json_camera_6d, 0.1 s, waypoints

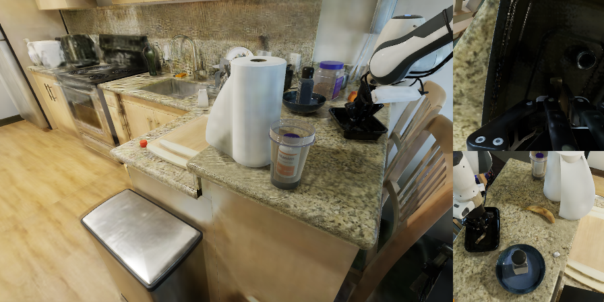R 475 -102 806, 1 72 70, -99 8 -7, 13. Camera 377, -2 -85 -53
{"arm": {"position": [0.475, -0.102, 0.806], "rotation": [0.110, 0.692, -0.713, -0.994, 0.083, -0.072], "gripper": 0.013}}

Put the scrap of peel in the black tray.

{"arm": {"position": [0.471, -0.107, 0.815], "rotation": [0.126, 0.695, -0.708, -0.992, 0.081, -0.097], "gripper": 0.000}}
